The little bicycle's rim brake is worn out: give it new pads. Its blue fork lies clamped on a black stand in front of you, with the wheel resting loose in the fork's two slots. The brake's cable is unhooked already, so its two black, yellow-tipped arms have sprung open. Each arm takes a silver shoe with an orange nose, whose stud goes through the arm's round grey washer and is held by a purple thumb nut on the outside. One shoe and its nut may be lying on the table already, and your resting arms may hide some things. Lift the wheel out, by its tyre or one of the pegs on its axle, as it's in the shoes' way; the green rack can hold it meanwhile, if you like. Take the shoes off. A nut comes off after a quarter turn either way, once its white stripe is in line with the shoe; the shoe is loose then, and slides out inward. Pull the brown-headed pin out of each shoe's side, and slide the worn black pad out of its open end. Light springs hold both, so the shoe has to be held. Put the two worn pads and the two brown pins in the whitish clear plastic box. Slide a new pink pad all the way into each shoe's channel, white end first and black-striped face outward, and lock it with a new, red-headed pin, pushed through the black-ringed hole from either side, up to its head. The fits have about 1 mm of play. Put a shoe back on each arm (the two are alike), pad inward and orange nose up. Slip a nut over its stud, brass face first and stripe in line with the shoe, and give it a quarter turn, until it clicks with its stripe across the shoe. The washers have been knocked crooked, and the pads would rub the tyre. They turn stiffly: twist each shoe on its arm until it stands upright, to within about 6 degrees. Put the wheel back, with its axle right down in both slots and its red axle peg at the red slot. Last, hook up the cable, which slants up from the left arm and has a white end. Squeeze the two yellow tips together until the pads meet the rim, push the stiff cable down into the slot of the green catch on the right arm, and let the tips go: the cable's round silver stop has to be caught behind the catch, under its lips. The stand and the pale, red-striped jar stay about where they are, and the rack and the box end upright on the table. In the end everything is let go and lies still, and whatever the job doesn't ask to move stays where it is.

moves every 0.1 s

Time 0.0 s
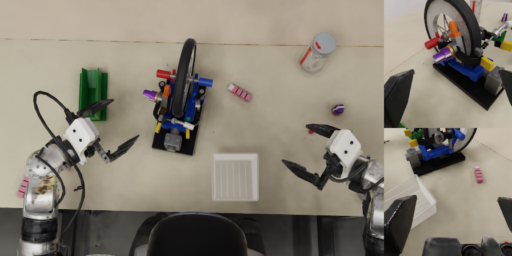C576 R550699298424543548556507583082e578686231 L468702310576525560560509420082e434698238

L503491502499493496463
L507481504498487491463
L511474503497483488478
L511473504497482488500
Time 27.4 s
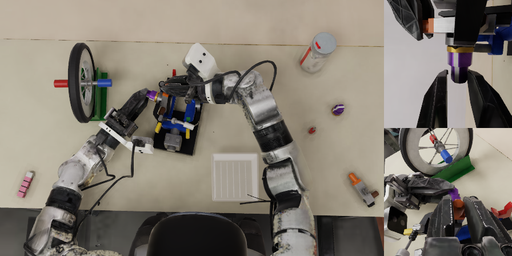C576 R485701326411542516532535588012e543683279 L477710328559497581505600501016e437698250

R498499498506500498490 L501500499481500506490
R498499498507500498490 L501501499480501506490
R498500497507500498490 L500501499479501507490
R499500497507499498490 L500501499479501507490
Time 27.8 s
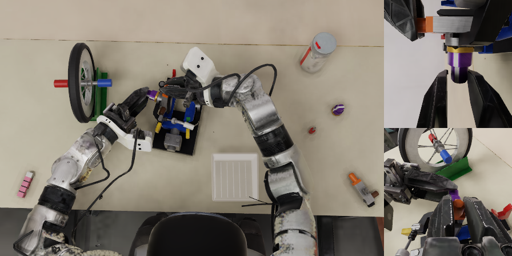C576 R485701326412543520534528590012e544685278 L477710328559522578495597477016e434694251

R498500497507499497490 L500501499479500507490
R498500497507499497490 L500501499479500506490
R499500497507500498490 L500501498479500506490
R499500498507500498490 L500501498479500506490
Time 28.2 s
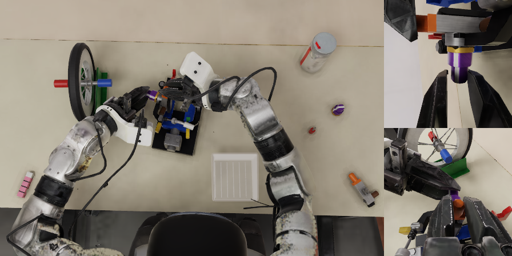C576 R485700325413544523534519592012e545686277 L477711328556546569486587453016e433691255

R499500498507500498490 L500501498479499506490
R499500498506500498490 L499501498479499506490
R498500498507500498490 L499501498480500506490
R499500498507500497490 L499501499480500506490
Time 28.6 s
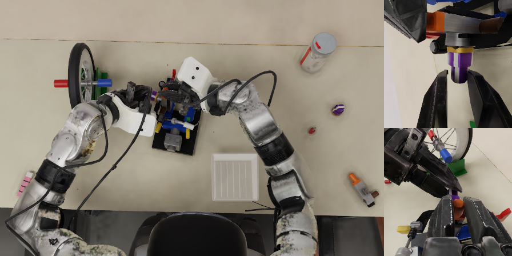C576 R485700324414545526534511593012e546687276 L477711327550567555478571433016e434687262

R499501498507500497490 L499501498479500506490
R499501498507500498490 L499501498479500506490
R499501498507500498490 L499502498479500506490
R499501498507500498490 L499502498479500506490
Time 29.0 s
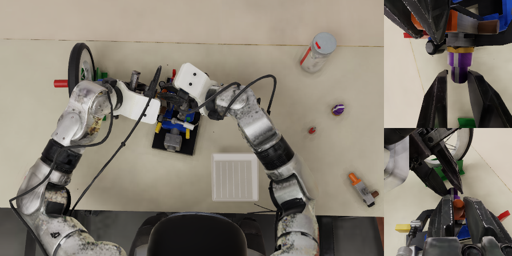C576 R484700324416545529534503594012e547688275 L477711327544583535472550418016e437682269

R499501499504500498490 L499501499486500504490
L499501499494500502490
hold
hold
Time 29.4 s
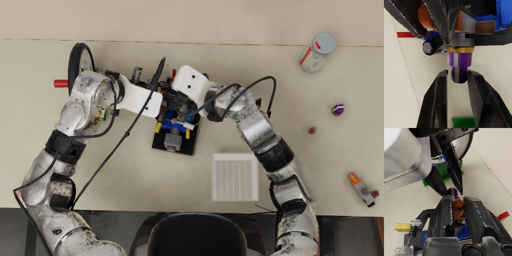C576 R484700323416545530534500594012e547689275 L477712327541586529471542414016e440680273

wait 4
R501501502496500501490 L500499500496501502490
R501500503490500502490 L500499501492501504490
R501500503491500502490 L499499501490502505490
R501500502494501502490 L499500501489502505490
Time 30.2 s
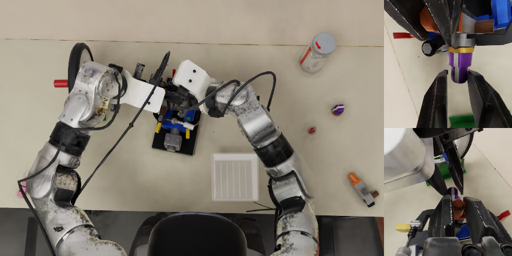C576 R484700324415546526533507594012e546687276 L477711327537591519467532411016e442678276

L496500501493501503490
L493501502497500501490e499489503
R504499499 L492500503e496489500
R507499498 L491500503
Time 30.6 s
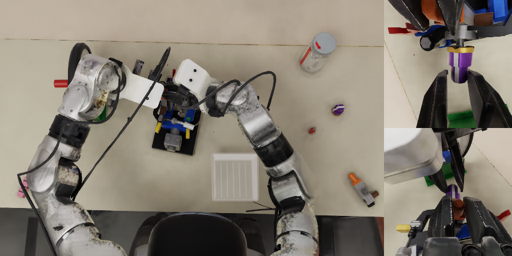C576 R484700324415546526533508594012e546687276 L476712327535592515465528410016e443675277

R508498496 L494499502
R511498497500500502490 L495499502
R511498497 L497497503
R511497497 L497497503
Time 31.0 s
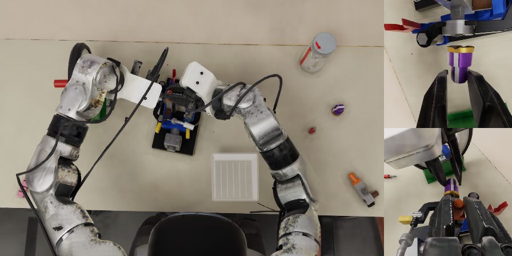C576 R488700323415545527534508594012e549688274 L475712327535592514465527410016e443675277

R511497497 L497497503
R510497496 L498497502e497491500
R507498497 L499498502e497491500
R504498499
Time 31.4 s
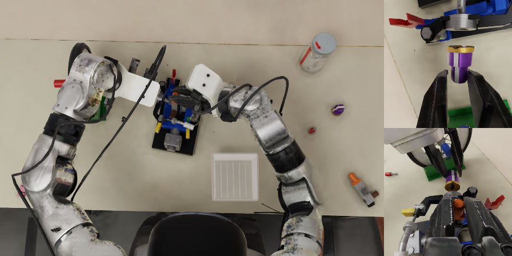C576 R490700322415545527533508594012e551689274 L474711328535592515466528410016e442673277

R503495500
R503493500
R503490500
R502488500
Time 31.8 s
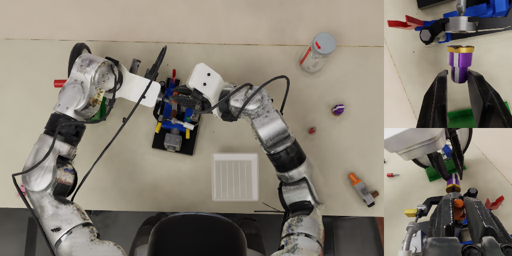C576 R490698322415545526533509594012e551688274 L474712328536592515466528410016e442673277

R502488501
R502488501
R502491501 L499498501
R503491501 Le499493501
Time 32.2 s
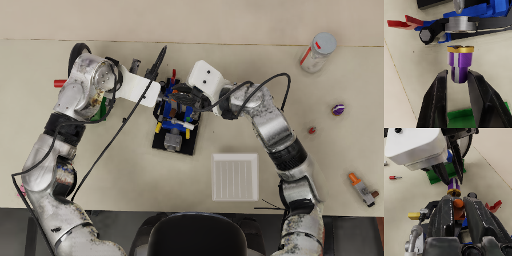C576 R490696322415545526533509594012e551687275 L474711328536592515466528410016e442672277

R503490501 Le499493500
R502491501
R502494501 L501502499
R502496501
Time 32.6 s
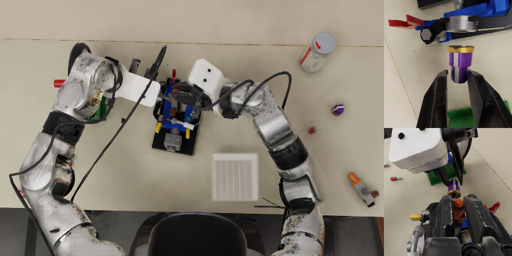C576 R490694322415545526533509594012e551686275 L474711328536592515466528410016e442671278

R502496501
R502496501
R502496501
R502497501
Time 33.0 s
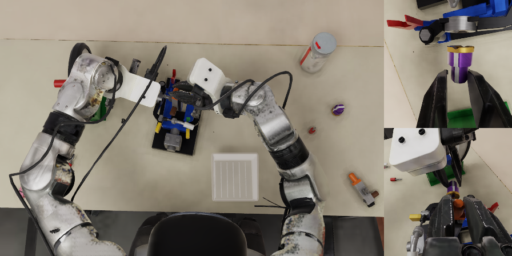C576 R490693322415545526534509594012e551686275 L474712328536592515466528410016e442671277

hold
hold
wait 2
L494496488495494499490
L488492476490488498490
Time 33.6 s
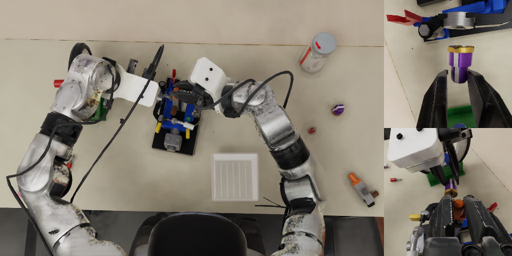C576 R491693322414544526534509594012e551686275 L472711326535593514471525408016e440670276

L487489467486485497490
L491487465486484496490
L491488465486484495490
L491488465486484495490
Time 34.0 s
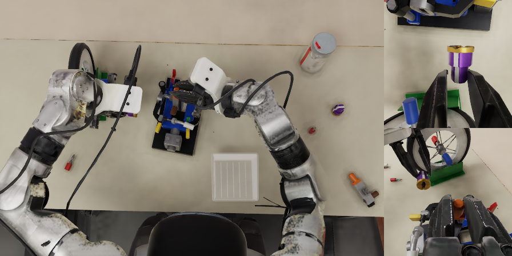C576 R491693322414544526534509594012e551686275 L466706314535593506491510401016e433666269

L491489466486484495490e486483480
L491490466485483496490e488482480
L492496464484483496490
L495502463484484496490
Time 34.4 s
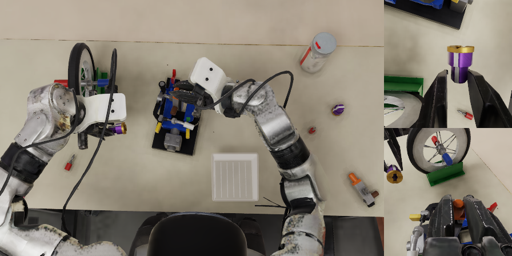C576 R491693322414544526534509594012e551686275 L461703303538592498513493401016e428661262

L499508465485483496490
L504513466486483496490
L510522471487486497490
L515528476489488497490
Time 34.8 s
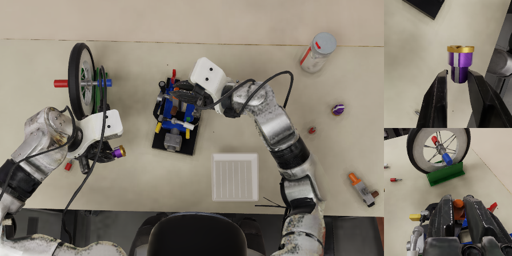C576 R491693322414544526534509594012e551686275 L462708292542590492532477408016e426660256

L517530480491490498490
L516532482492492498490
L514530486494494498490
L511527489495495499490
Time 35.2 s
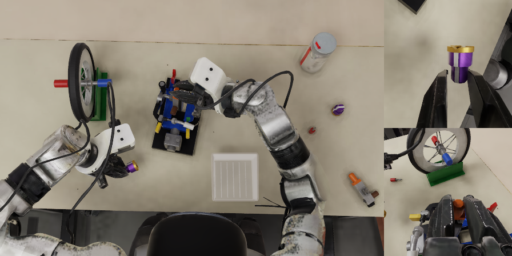C576 R491693322414544526534509594012e551686275 L467719286545589488540469414016e425664257

L508521491496496499490
L505519493497497500490
L502517495
L501515497
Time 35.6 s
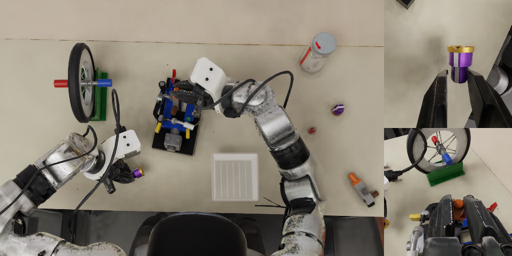C576 R491693322414544526534509594012e551686275 L469725284546588488542466416016e426668258

L499513498
L498512498
L498510498
L499510498
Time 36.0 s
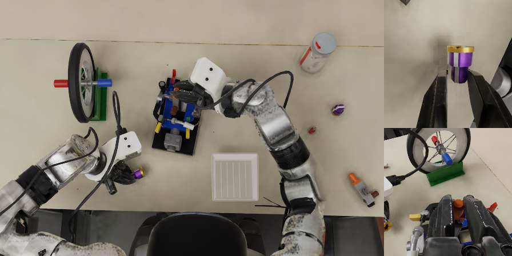C576 R491693322414544526534509594012e551686275 L470727284546588488542466416016e426669258

L499511498
L498511498
L498508498
L498506498
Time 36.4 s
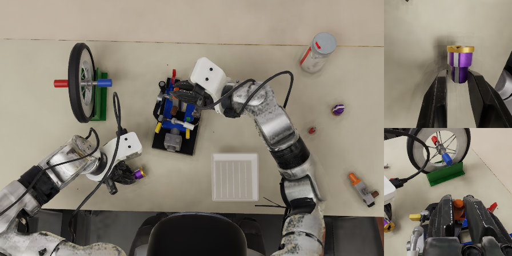C576 R491693322414544526534509594012e551686275 L469729284546588488542466416016e426670258

L499505497
L499504497
L499504497
L499504497
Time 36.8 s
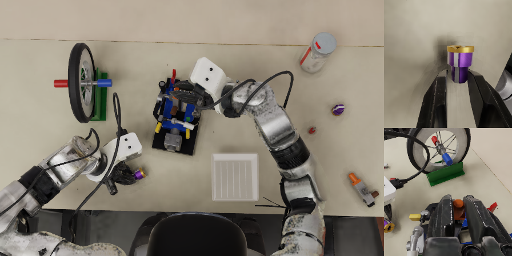C576 R491693322414544526534509594012e551686275 L469730284546588488543466416016e426671258

L499503498
hold
hold
hold
hold
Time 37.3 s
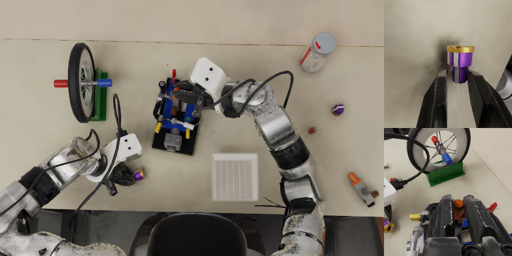C576 R491693322414544526534509594012e551685276 L469731284546588487543466416016e426671258

R500488499 L500500500500500500515
R501477499 L500500500500500500515
R503470498495500505490 L494486502500501500509
R507471499490500510490 L487472504
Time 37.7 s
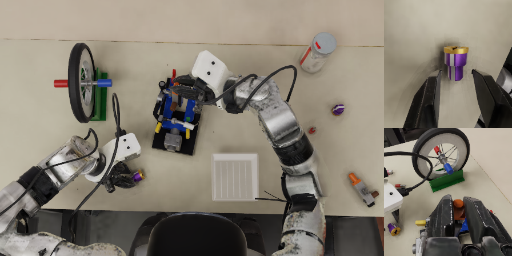C576 R491685322413542525533511594012e551682277 L468728284546588487542465416028e426669258

R508479499488499513490 L491462508504503502500
R508485500488499512490 L500459510507505504500
R506489500489499512490 L505459509508507505500
R504494500492500507490 L503474504504504504500
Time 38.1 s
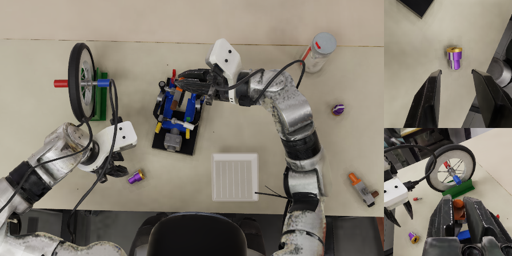C576 R493679322407532520530527592012e552681278 L467715288541591491538475411028e426662258

R504494500493500508490 L502475504504504504500
R504496499491499509490 L503469508506505505500
R505495500490498511490 L504461512509506506500
R504499499492499507490 L502474507505504505500
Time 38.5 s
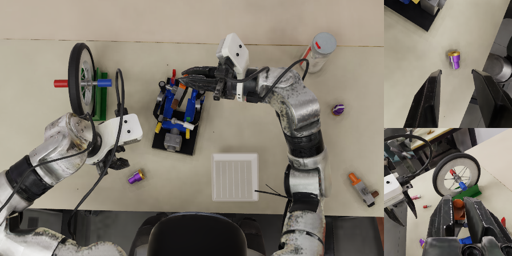C576 R495677322404524518526538589012e552681278 L469703291536593496533483407028e428658261

R504500499492499508490 L502475506505503505500
R504499499491499509490 L503471508506505506500
R505499499489498511490 L505463511508506507500
R503500499492498508490 L502477508505503505500
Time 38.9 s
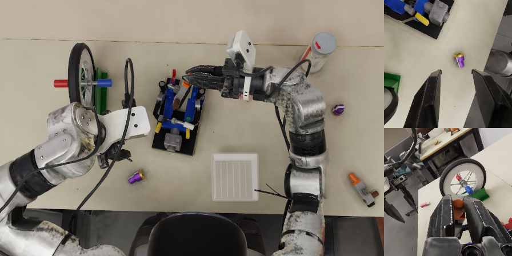C576 R497675323402515515521548585012e552682277 L471692294531595502525493404028e430654265

R503501499491499508490 L505480509505503506500
R503500499490499509490 L510475511507504506500
R505499498489498511490 L515467515510506507500
R503501498492498508490 L507480511506502505500
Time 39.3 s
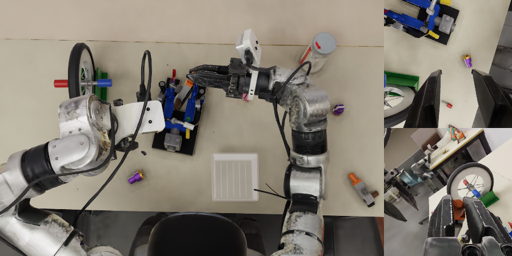C576 R499674323401506514515557581012e552683277 L476682297525597508517504402028e436647269

R503501498492498508490 L511483512506502505500e515478506
R503501498491498510490 L518480514508504506500e521475508
R505500498489498512490 L526476513508507507500
R505501498489498512490 L527481515507506507500
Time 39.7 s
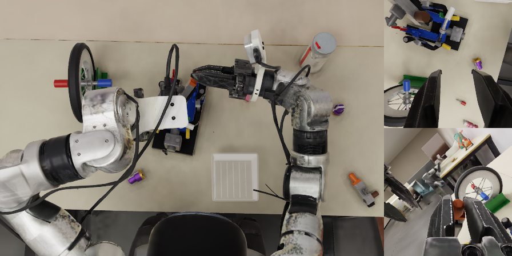C576 R500674323401495513507566575012e551684276 L484675300518597516508514401028e443639272

R505500499489498512490 L528479517510505507500
R504500499489498512490 L530478519511505507500
R503501498492498508490 L519484514508502504500
R503502498492498507490 L517485514508502503500e521483496
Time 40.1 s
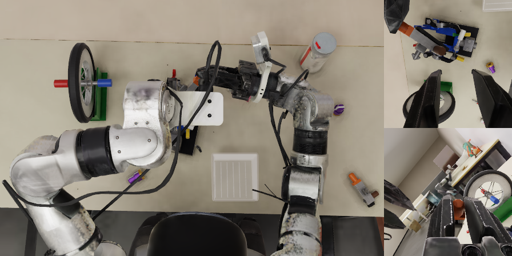C576 R502673323402484514498573568012e551685276 L493669305512596525499525403028e454634275

R503502498492498507490 L518484513508503503500e522482494
R503502498492498508490 L522486511506504504500
R501502497493498507490 L517489511505502503500
R501501497494498506490 L513489510505501502500
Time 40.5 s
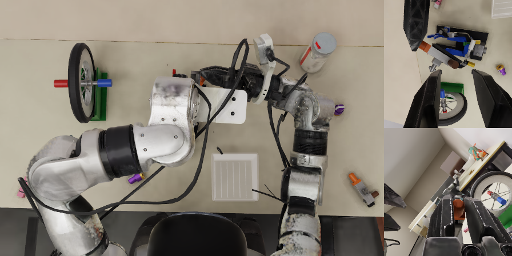C576 R503673323404477514491577563012e551686275 L501665307510595530491531405028e461629273

R500501498495498504490 L508490509505500501500
R503502498492498508490 L503492507504499501500
R505501498488498513490 L500494505503499500500e503493494
R507499498486498517490 L499495504e501493493
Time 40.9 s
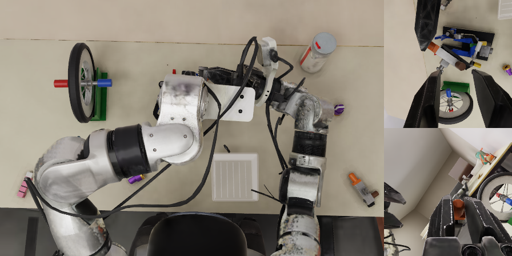C576 R505673323407468516482581556012e550687275 L503663308509594533490534406028e464628273

R508500499485497516490 L500497502
R505501499489497512490 L499498503
R505501499489497512490 L499496503
R506500498488498513490 L499497502
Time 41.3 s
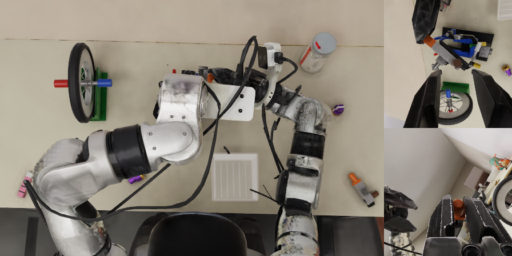C576 R507673324413456520468584544012e549688274 L503663309509594533490534406028e464627272

R505500498489498511490 L499498501
R502500498494498506490
R500501498497498502490
R498503498
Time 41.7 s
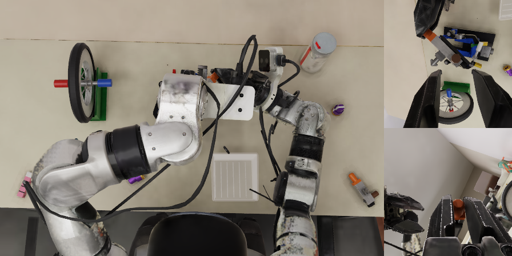C576 R509672324416451523462584539012e549690274 L502663309509594534491534407028e464627272

R498502497
R498502498
R498501498
R498502498
